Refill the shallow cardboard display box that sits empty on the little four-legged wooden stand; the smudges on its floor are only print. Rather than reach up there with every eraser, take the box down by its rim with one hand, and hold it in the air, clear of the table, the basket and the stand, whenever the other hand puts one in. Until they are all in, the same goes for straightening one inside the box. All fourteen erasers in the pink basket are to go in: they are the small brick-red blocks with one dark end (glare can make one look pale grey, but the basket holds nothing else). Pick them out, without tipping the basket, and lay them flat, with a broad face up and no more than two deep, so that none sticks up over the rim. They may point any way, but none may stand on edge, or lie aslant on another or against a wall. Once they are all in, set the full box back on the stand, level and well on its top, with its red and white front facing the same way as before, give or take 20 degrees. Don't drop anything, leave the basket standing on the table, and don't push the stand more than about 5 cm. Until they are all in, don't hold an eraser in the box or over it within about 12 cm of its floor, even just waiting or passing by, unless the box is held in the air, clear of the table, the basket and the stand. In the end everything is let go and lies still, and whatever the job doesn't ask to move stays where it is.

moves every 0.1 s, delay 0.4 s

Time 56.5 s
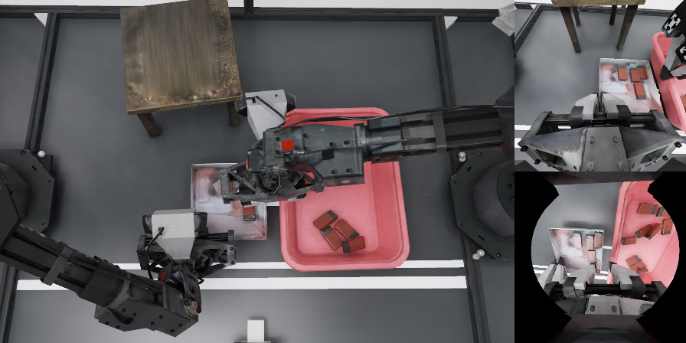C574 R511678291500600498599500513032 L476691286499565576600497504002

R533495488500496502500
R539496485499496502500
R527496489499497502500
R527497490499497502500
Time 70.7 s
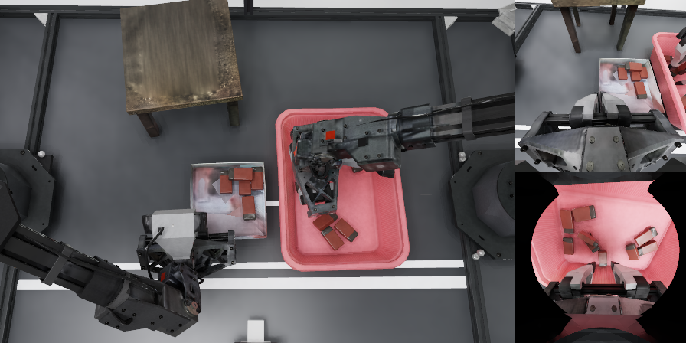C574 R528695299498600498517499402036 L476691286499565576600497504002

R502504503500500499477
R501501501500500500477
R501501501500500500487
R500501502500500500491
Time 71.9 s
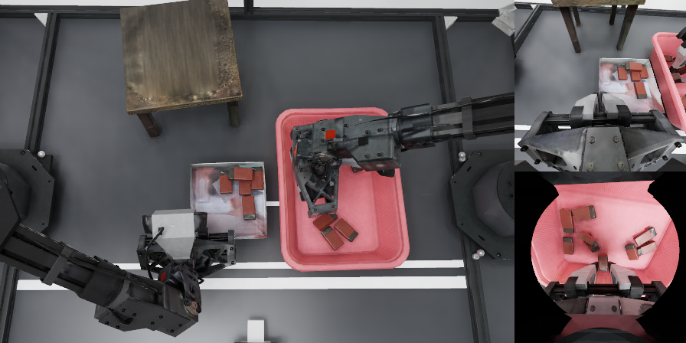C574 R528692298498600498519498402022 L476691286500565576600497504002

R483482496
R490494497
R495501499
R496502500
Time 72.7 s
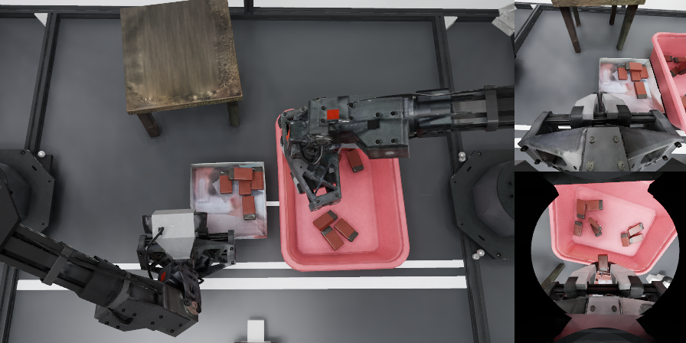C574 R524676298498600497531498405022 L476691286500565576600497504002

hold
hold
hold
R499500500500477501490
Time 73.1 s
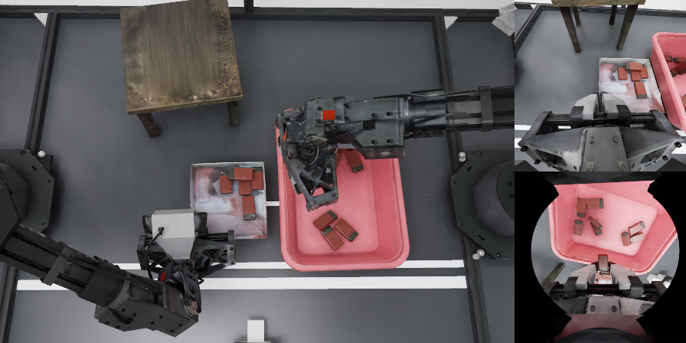C574 R523676298498600497531498405022 L476691286500565576600497504002

R500500500501453501490
R500500500501441501490
R501500500501438501490
R487500495500456501490
R473500491499475501490
R464500487498485501490
R461499486498486501490
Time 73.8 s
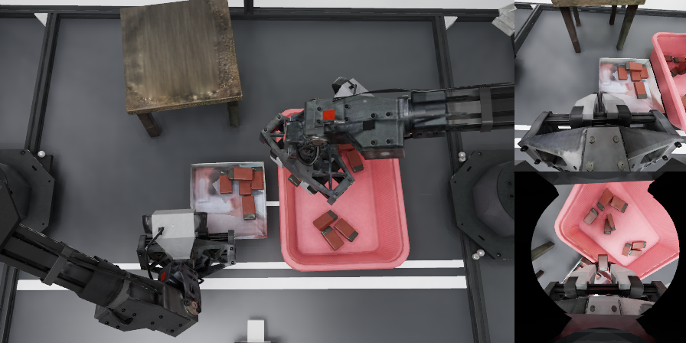C574 R523676298499600496578498438022 L476691286500565576600497504002

R461498487498485501490
R467498489498487501490
R466497489497486502490
R463497488497484503490
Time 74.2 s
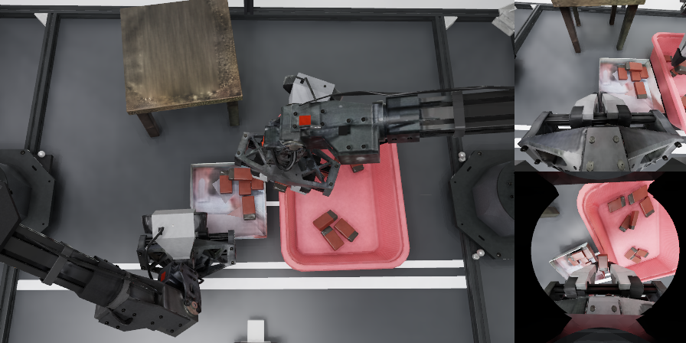C574 R515677296500600494595498468022 L476691286500565576600497504002

R473497491498488502490
R479502491498488502490
R479507490497486502490
R486516491498490502490
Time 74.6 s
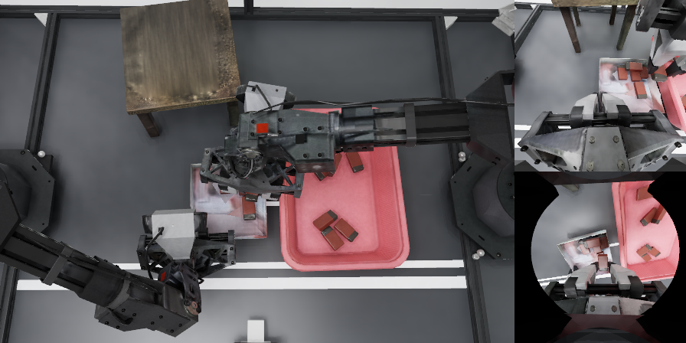C574 R502677292500600491599498486022 L476691286500565576600497504002

R496523493499496501490
R500520495
R502518498
R502512499
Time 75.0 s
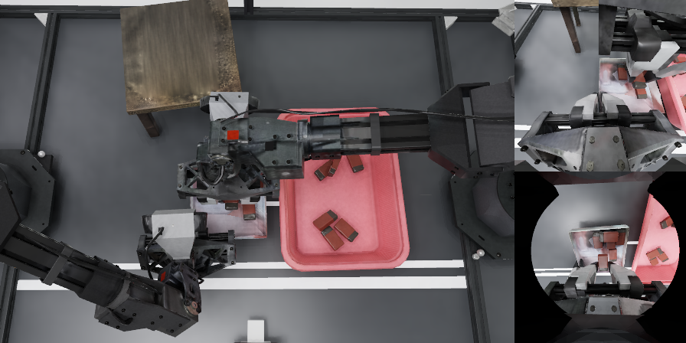C574 R494680289501599488600499502022 L476691286500565576600497504002

R502508500
R503504500
hold
R500497499500500501514
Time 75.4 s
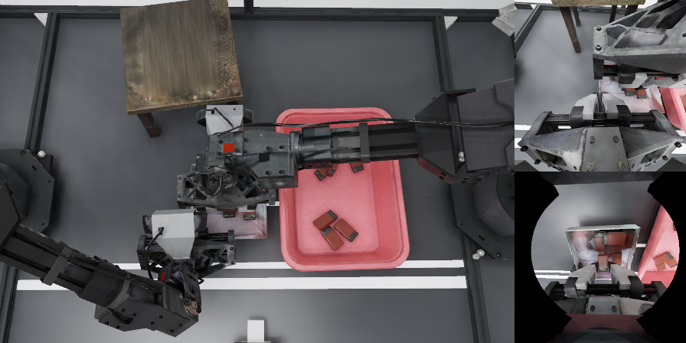C574 R493687288501599488600500504022 L476691286500565576600497504002

R498493499500500501505
R498483501500500502500
R496473502500500503500
R497460505501501504500
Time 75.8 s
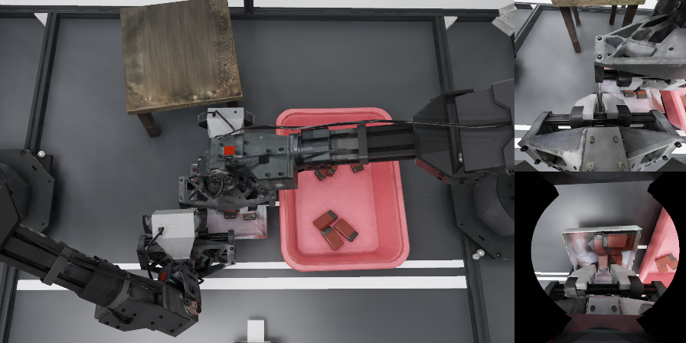C574 R494689288501599488600500504023 L476691286500565576600497504002

R497448508501501504500
R510454508501509502500
R523467507500517500500
R534480505500522498500
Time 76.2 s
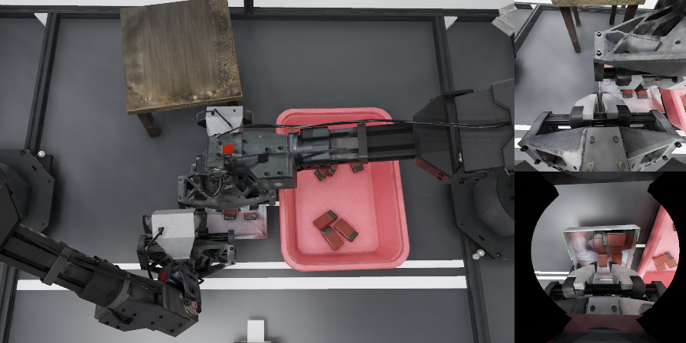C574 R494688288502599487600499504027 L476691286500565576600497504002

R538487505499523497500
R539490505499523498510
R539491505500523498510
R540493506500523497506
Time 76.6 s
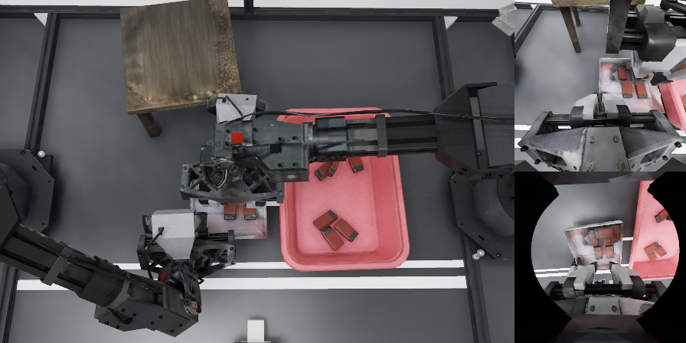C574 R498677288503599488600496492027 L476691286500565576600497504002

R540494505500522497500
R540495505500523497500
R539495505500523497500
R527496504500515498500
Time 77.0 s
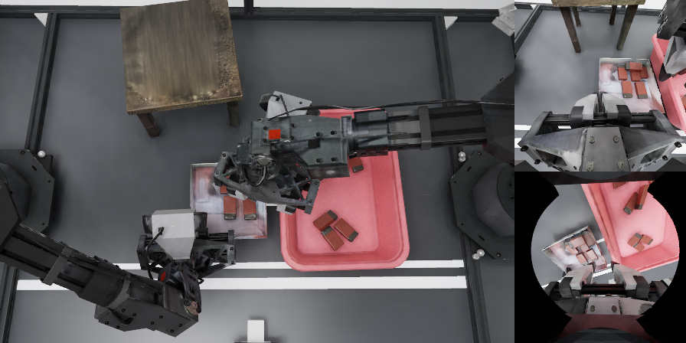C574 R512677287505599487593491465036 L476691286500565576600497504002

R524500504499513498500
R524503504499514498500
R524503504500515498500
R517501504500510499500
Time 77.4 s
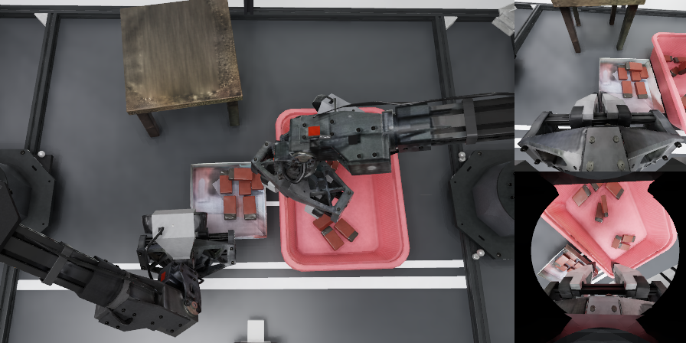C574 R524676287507599486581486442036 L476691286500565576600497504002

R513504502500508499500
R512506502500508499500
R511506502500508499500
R510505502499507499500
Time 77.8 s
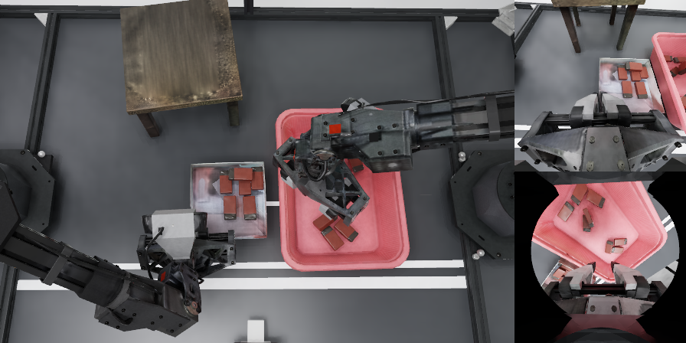C574 R531678287507599485571484431036 L476691286500565576600497504002

R510504502500506499500
R510504502500507498500
R509504502500507499500
R508503502500506499500
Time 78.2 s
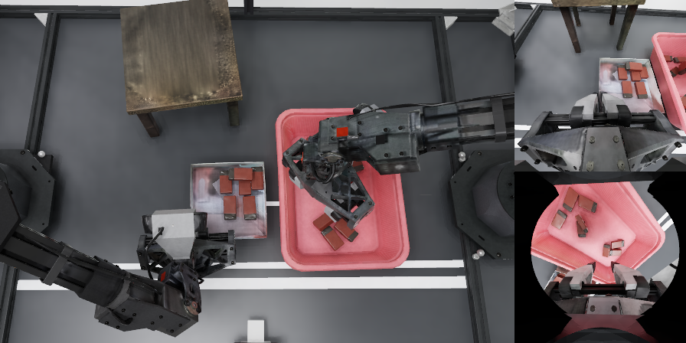C574 R534680287508598484565483426036 L476691286500565576600497504002

R506501503500504500500
R505499503
R504499503
R504499503
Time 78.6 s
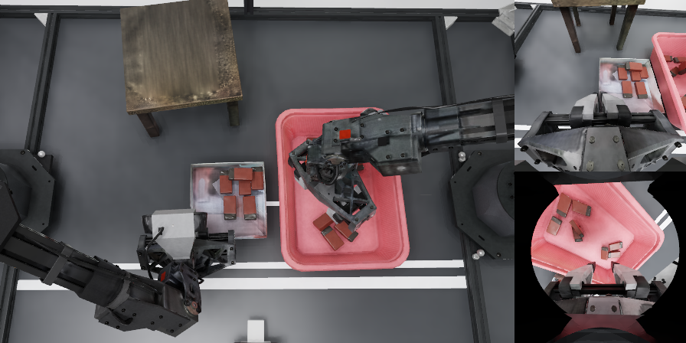C574 R536682286509598484560482422036 L476691286500565576600497504002

R504498503
R503499502
hold
hold
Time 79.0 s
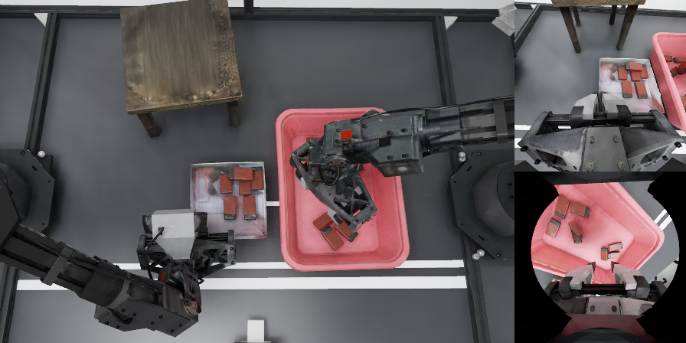C574 R536682286509598484559482421036 L476691286500565576600497504002

hold
hold
R497513498495504495500
R495527495491509490500
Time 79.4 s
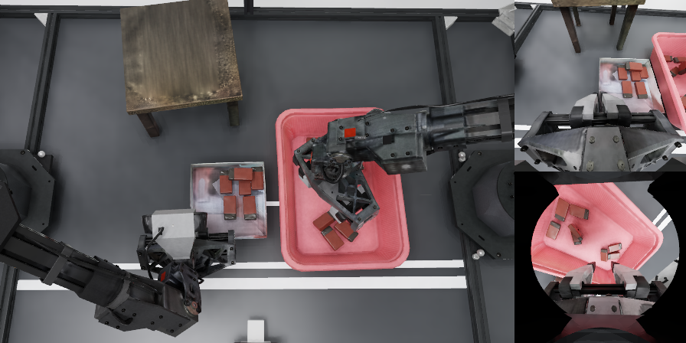C574 R537682287509598483558481421036 L476691286500565576600497504002

R498535494491510488500
R503535493492509489500
R504528491495504493500
R503523491497501497500
R504518493
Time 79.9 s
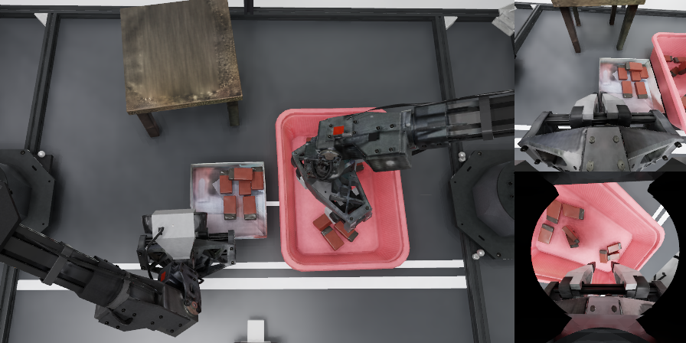C574 R537687286513596476551473418036 L476691286500565576600497504002

R505515494
R505510495
R504508496500498498500
R503504497500499498477
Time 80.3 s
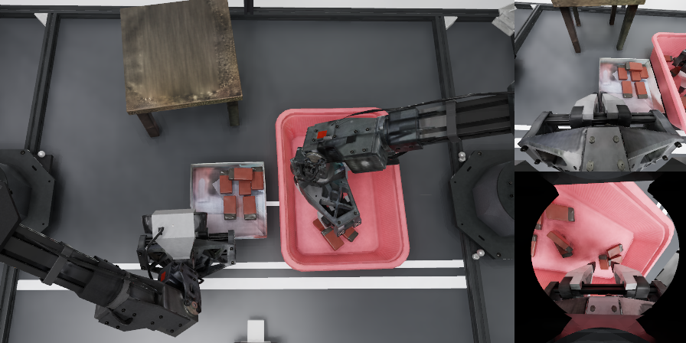C574 R537694284518594470544465417036 L476691286500565576600497504002

R501501499500500499477
R501501499500500499486
R501501499500499499490
R499491498500498500490
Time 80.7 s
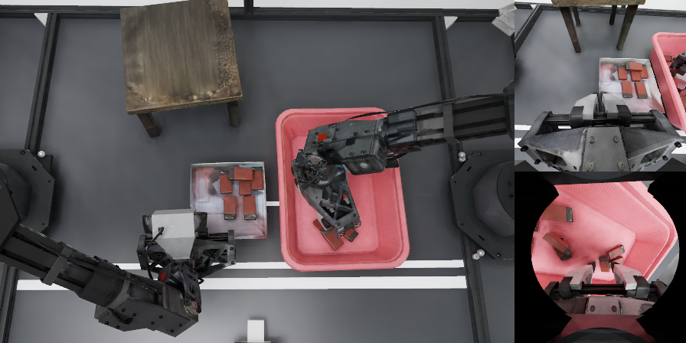C574 R538697283517594470543465417031 L476691286500565576600497504002

R497480497501498500490
R495468498501496501490
R495460497500493502490
R496459497500488502490
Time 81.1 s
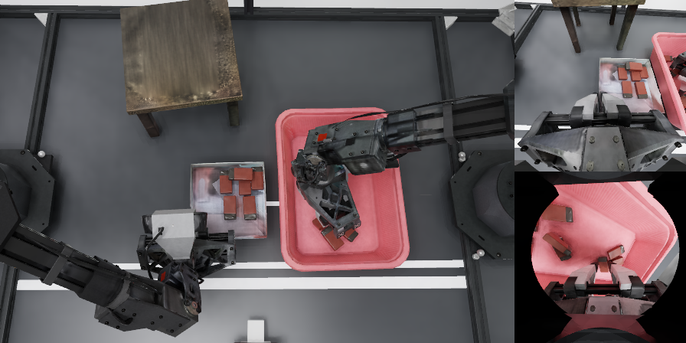C574 R538697283518594470543465417024 L476691286500565576600497504002

R497460497500485502490
R489466494500490500490
R481471491500496499490
R484482492
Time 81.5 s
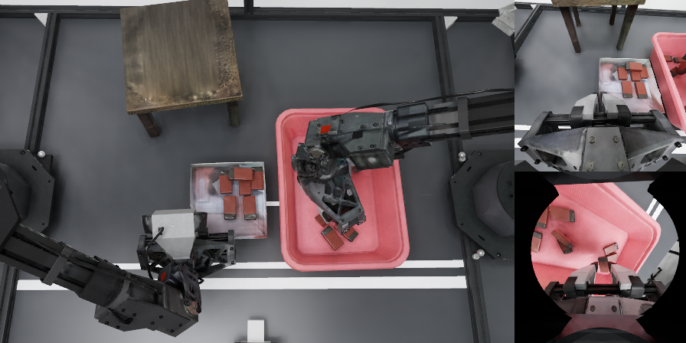C574 R538687284519594471546465419024 L476691286500565576600497504002

R492495494
R496501496
R497501496
R497501496
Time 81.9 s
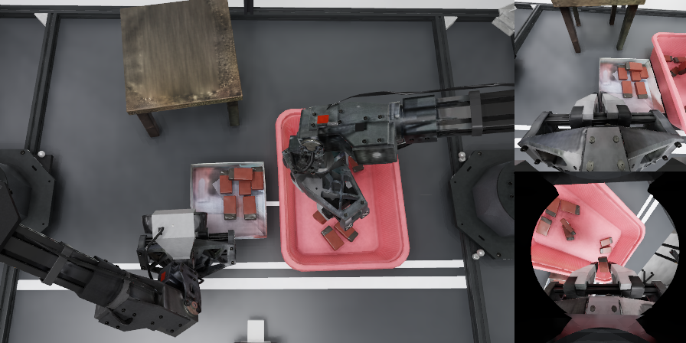C574 R535676283521594472554465423024 L476691286500565576600497504002

R498502497
R499501498
hold
hold
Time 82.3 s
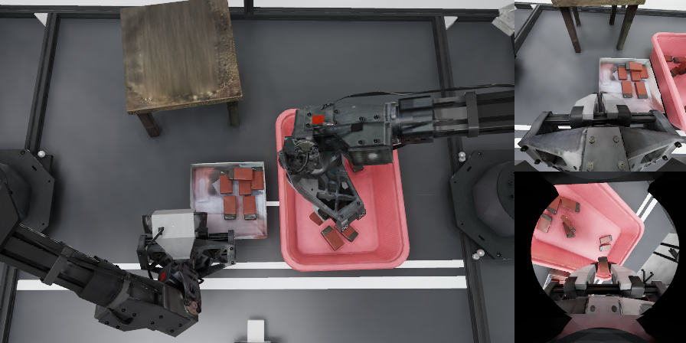C574 R533674282522594473554465423024 L476691286500565576600497504002

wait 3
R485500502500494503490
R470500504501488507490
R469500504502487507490
R467500504502486507490
R463500504502485508490
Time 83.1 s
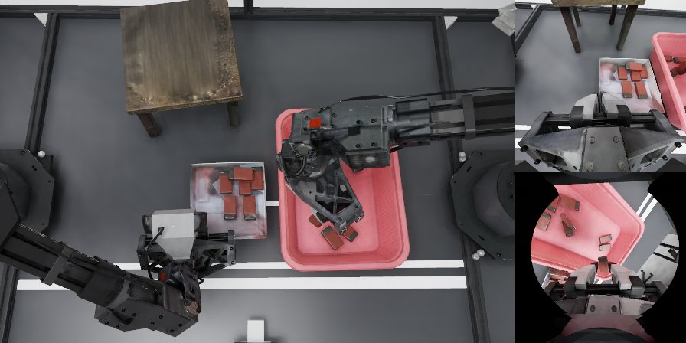C574 R532675282522594473555465424024 L476691286500565576600497504002

R467500503501487507490
R466499504502486508490
R463498504502484509490
R470498503502488507490
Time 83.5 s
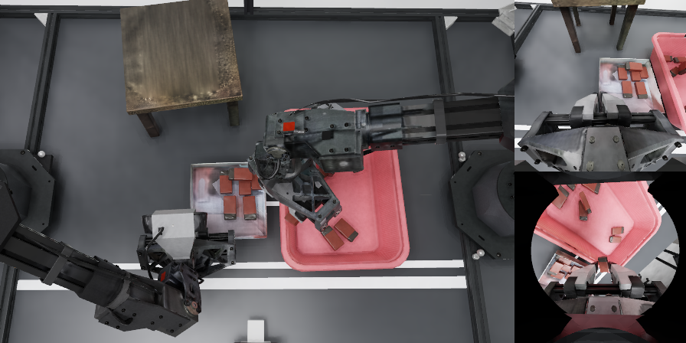C574 R521675283518596477569471433024 L476691286500565576600497504002

R468497503502487508490
R464497504502483510490
R460497504502480511490
R461496504502480511490
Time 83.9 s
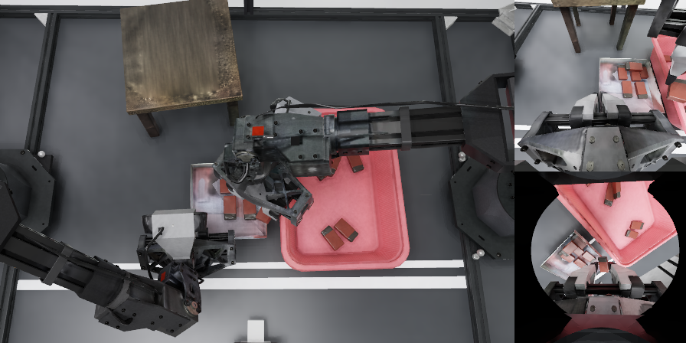C574 R510676285514597481580478444024 L476691286500565576600497504002

R463496504502481512490
R463497504503481513490
R472505503503482512490
R482515502502483510490
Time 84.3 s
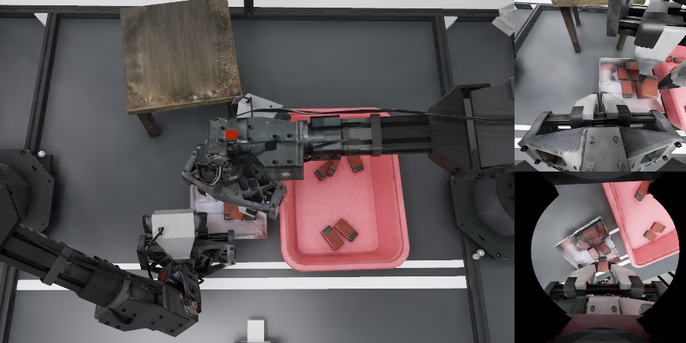C574 R497676286507599485592488463024 L476691286500565576600497504002

R490519501501489507490
R496522501501495503490
R499519501
R500515500
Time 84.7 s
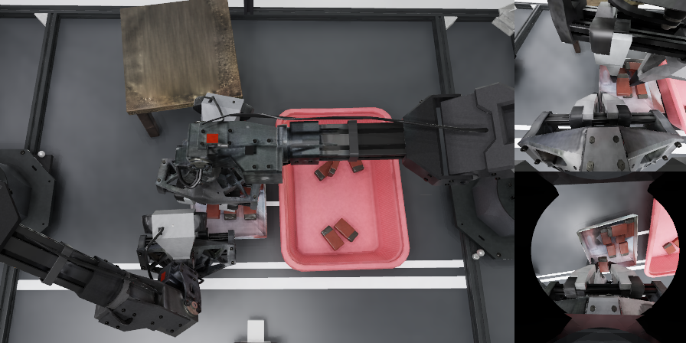C574 R486679288497599488599501485024 L476691286500565576600497504002

R500510500
R500506500
R506498501500498502490
R512492502500499503490
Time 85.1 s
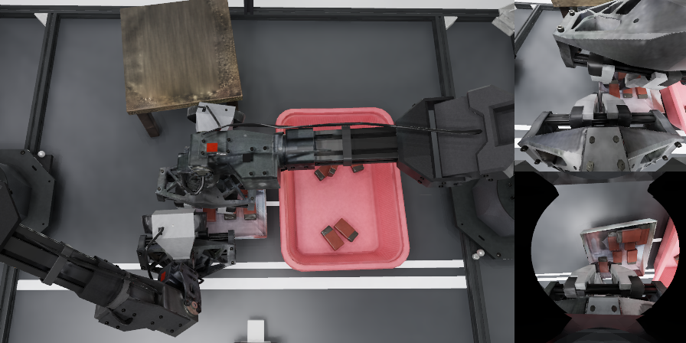C574 R485686288495599488599504491024 L476691286500565576600497504002

R517491504
R519493505
R515493505
R512493506
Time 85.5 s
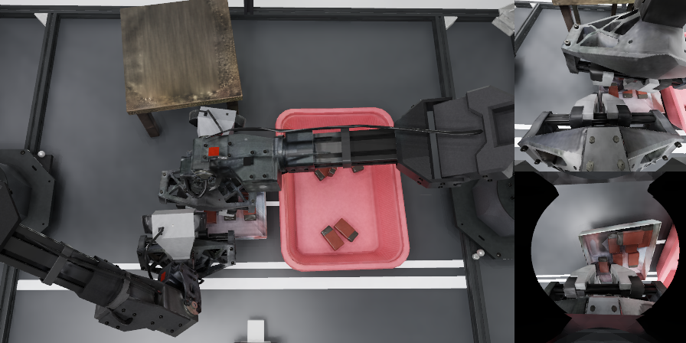C574 R485689288493599488599505491024 L476692285499566576600497504002

R507492506
R504492505
R501493503500499501514
R500495502500499500505
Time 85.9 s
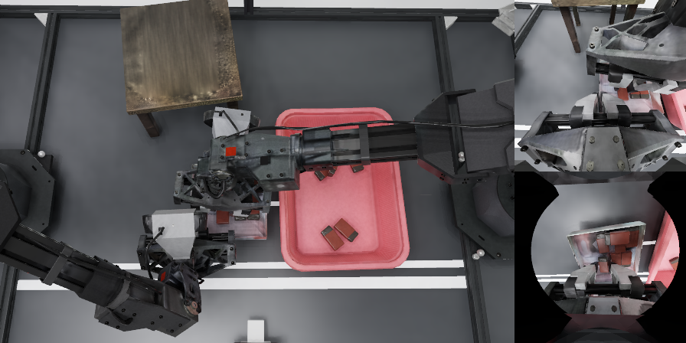C574 R490689287493599488599506491023 L476692285500565576600497503002

R498485504500500501500
R497476506501501503500
R496462508501501504500
R496448509501501504500
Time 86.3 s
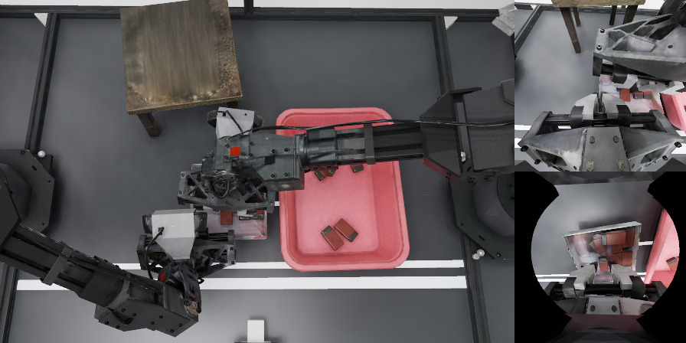C574 R492689287494599488600505492026 L476691286499565576600497504002

R510455503501506503500
R525471499501511502500
R536483495502512501500
R526489495501508501500
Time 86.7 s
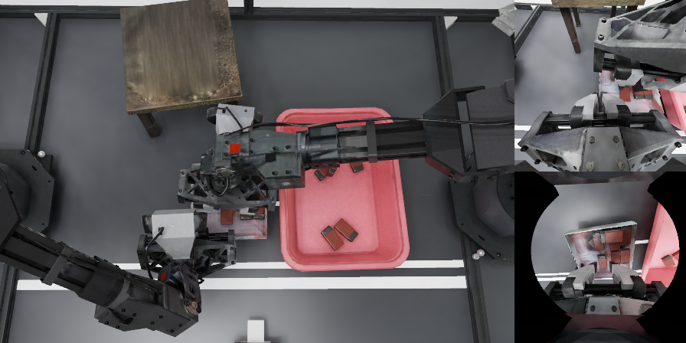C574 R493684288496599488600504492028 L476691286500565576600496504002

R527492492501508501500
R533495493502510500500
R539495493502512500500
R527494494501508501500
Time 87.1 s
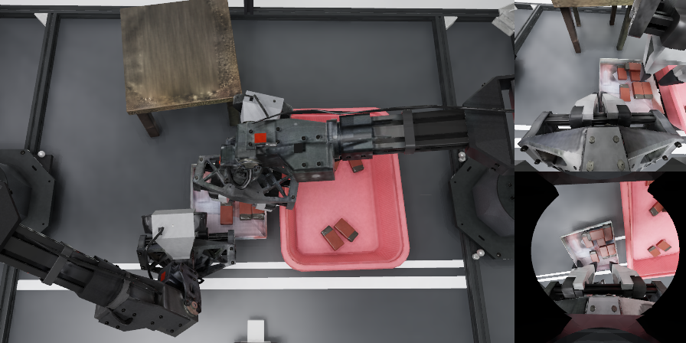C574 R501677288495599490598503480028 L476691286499565576600497504002

R528496494501508501528
R534497495501511500528
R540498493502512500517
R528498495501508500500
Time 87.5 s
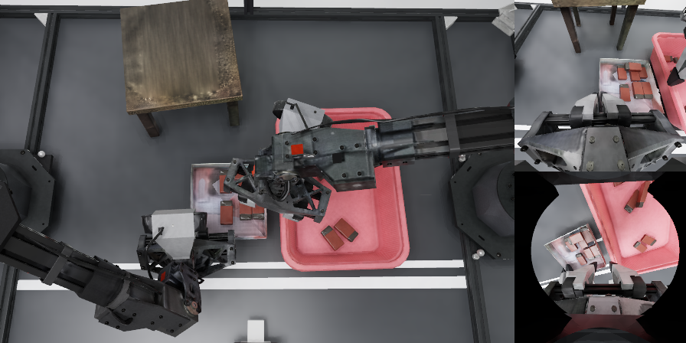C574 R513676285496600492594501467028 L476691286499565576600497504002

R528499495501508500500
R534501496501511499500
R537501494501511499500
R528501494501508499500
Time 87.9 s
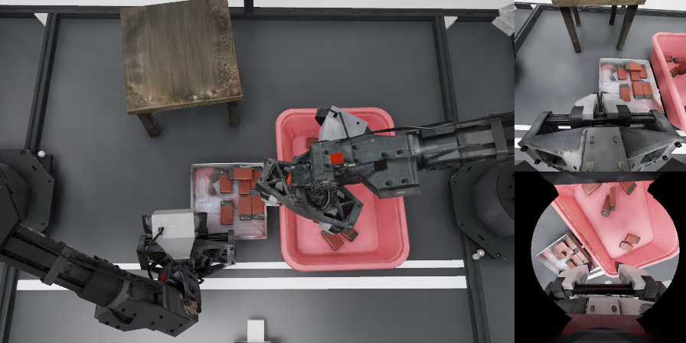C574 R524676283496600494589501454055 L476691286499565576600496504002

R522506496501507499500
R519510496501506499500
R517512497501506499500
R514510497501505499500
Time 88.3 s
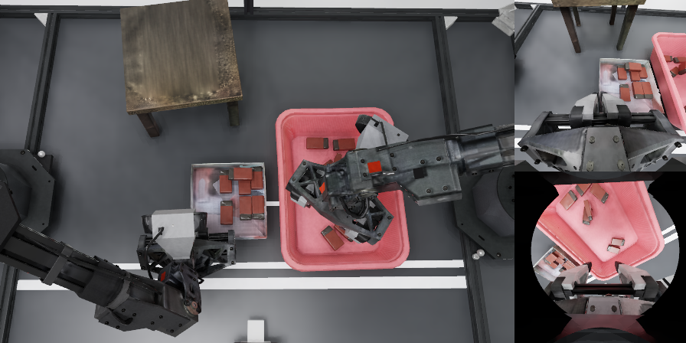C574 R534676281496600495583500444056 L476691286499565576600496504002

R512509498501504499500
R510507498501503499500
R509507498
R508507499500502499500
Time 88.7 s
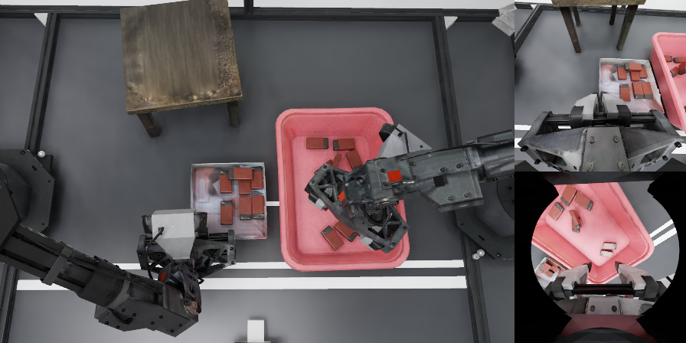C574 R541679280497600496577500436056 L476691286499565576600496504002

R509506499500503499500
R508506499501503499500
R505504499
R504504499
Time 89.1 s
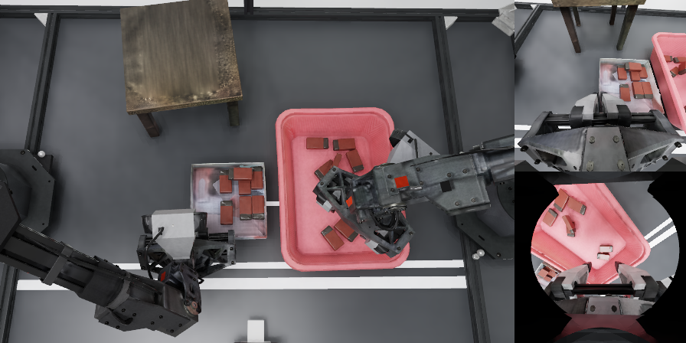C574 R544681279498600497574499433056 L476691286499565576600496504002

R503503500
R502503500
R502502500
R502502500
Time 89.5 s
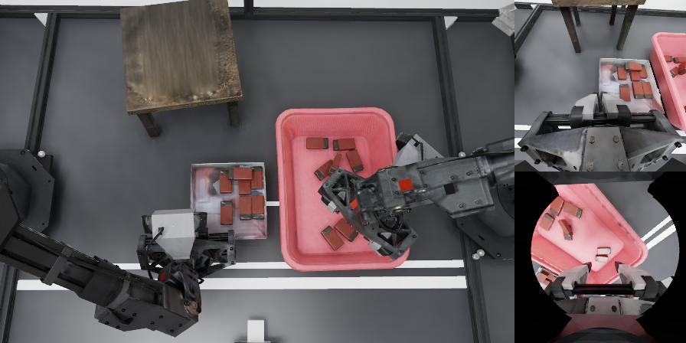C574 R546682279498600497572499430056 L476691286499565576600496504002

R501502500
hold
hold
hold
R501516499499501499500
